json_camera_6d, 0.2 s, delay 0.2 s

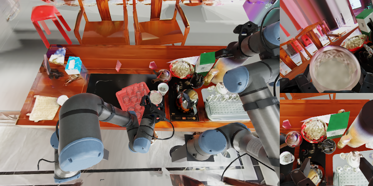R 429 -180 737, 2 -1 100, 100 0 -2, 87. L 89 19 854, 27 -75 61, 83 50 25, 78. Camera 1745, -2 -48 -88
{"right": {"position": [0.429, -0.180, 0.737], "rotation": [0.000, -1.000, -0.011, 1.000, 0.000, -0.025], "gripper": 0.087}, "left": {"position": [0.089, 0.019, 0.854], "rotation": [0.491, -0.434, -0.755, 0.827, 0.505, 0.248], "gripper": 0.078}}

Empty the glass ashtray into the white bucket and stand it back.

{"right": {"position": [0.429, -0.180, 0.737], "rotation": [0.000, -1.000, -0.011, 1.000, 0.001, -0.025], "gripper": 0.087}, "left": {"position": [0.023, -0.053, 0.842], "rotation": [0.351, -0.568, -0.745, 0.927, 0.324, 0.189], "gripper": 0.037}}
